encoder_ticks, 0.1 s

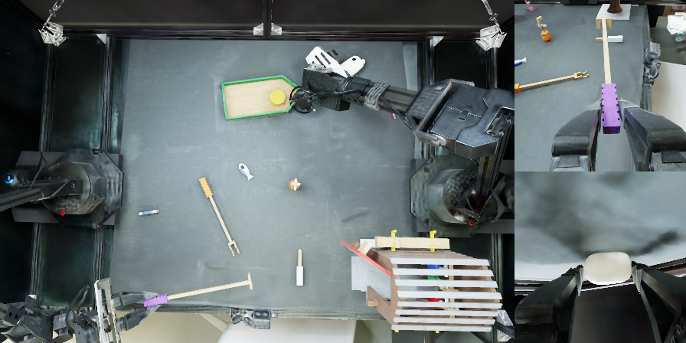R joints -34 34 7 -40 70 -49, 330 -213 17, 39 -51 -77, 79 61 -1, 47. L joints -85 13 41 -107 -81 38, -248 240 129, 20 -93 -30, -98 -21 -1, 16. Camera -6 -1 870, 7 2 -100, 2 -100 -2
1663,2437,2127,1596,2841,1488,47,1081,2191,2519,832,1132,2477,16

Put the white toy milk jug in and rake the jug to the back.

1663,2437,2127,1596,2841,1488,34,1081,2191,2519,832,1132,2477,0
